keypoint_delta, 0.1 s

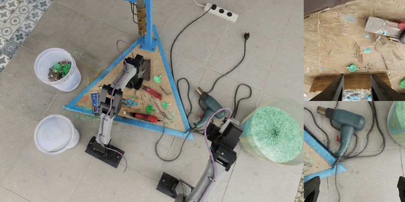R 313 986 114, 25 88 41, 85 0 -52, 89. L -109 1237 407, -4 97 -23, 97 -2 -26, 31. Camera 1291, 0 97 26, 100 0 0

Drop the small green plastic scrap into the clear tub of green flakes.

R500500500496500502503500498 L492482487500499493499498488
